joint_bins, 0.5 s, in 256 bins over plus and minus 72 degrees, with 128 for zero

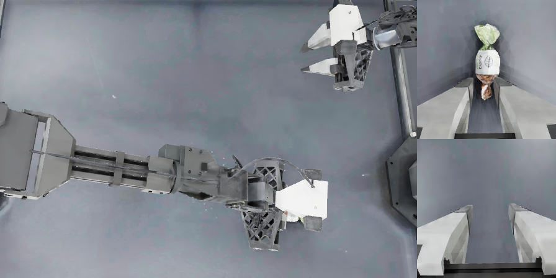R joints -64 -2 51 71 36 -127, 233 -210 76, 9 68 -73, 99 4 16, 32. L joints -4 44 -20 -4 36 5, -53 -154 14, -9 -49 -87, -99 12 3, 18. Camera -141 -7 810, 28 -2 -96, 0 -100 2

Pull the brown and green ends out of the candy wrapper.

128 128 128 128 128 128 125 128 128 128 128 127 128 4
